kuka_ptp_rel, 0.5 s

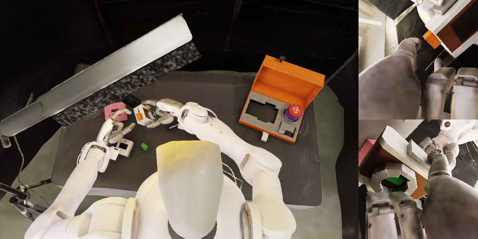R joints 52 -12 20 68 -92 5 6, 434 183 131, -32 79 -52, -92 -38 -2, 78, tips -49 -60 200, -48 -154 197, -18 -80 97, 2 -80 89, 20 -86 80. L joints -12 -55 77 98 -59 -8 30, 405 244 176, 36 -93 0, 93 36 -4, 43, tips -44 76 198, -40 130 199, -16 78 99, 5 79 94, 23 83 83. Camera 9 25 1272, 34 2 -94, 3 -100 -1

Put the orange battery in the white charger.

R: GRIP(66.3)
L: PTP_REL {A1 0.92, A2 0.89, A3 -0.52, A4 0.90, A5 -1.26, A6 -0.50, A7 -2.15}
L: GRIP(46.1)
